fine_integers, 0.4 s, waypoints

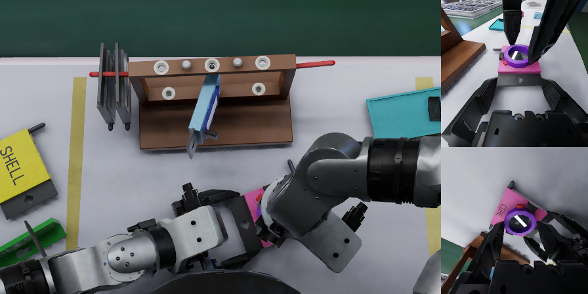R 187 -63 34, 6 5 -100, -78 63 -2, 52. L 173 -18 9, 30 -84 -45, -94 -33 0, 72. Camera 87 5 847, 22 1 -98, 0 -100 -1
18701,-6268,3365,-13263,27684,267,5153,17329,-1754,913,18435,-13030,11316,7193

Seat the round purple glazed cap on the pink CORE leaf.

18620,-6237,3259,-13024,27811,385,6372,17332,-1753,913,18429,-13035,11311,3015
